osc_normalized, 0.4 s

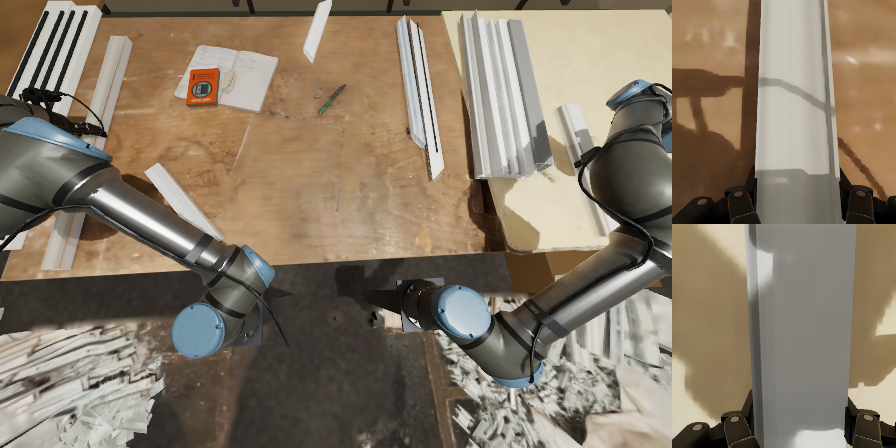R 462 -1013 18, 0 1 -100, -8 -100 -1, 64. L 702 874 -4, 41 0 -91, 1 -100 1, 58. Camera 70 6 737, 28 -5 -96, -7 -100 3

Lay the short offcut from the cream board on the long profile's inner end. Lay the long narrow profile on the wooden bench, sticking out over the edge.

[-0.002, -0.005, 0.000, -0.006, 0.001, 0.000, 0.46, -0.010, -0.010, 0.018, -0.002, -0.004, -0.002, 0.59]
